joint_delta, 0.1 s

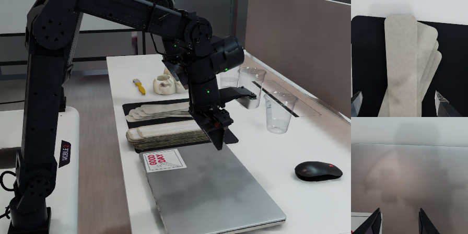R joints 13 100 82 -56 3 9, 376 -216 107, 24 1 -97, 9 -100 1, 41. L joints -18 107 89 -57 -7 -23, 399 200 103, 24 3 -97, 12 -99 0, 80. Camera 143 -899 475, 19 90 -40, 98 -21 0

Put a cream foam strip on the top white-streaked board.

R500500500500500500499 L500500486514500500460
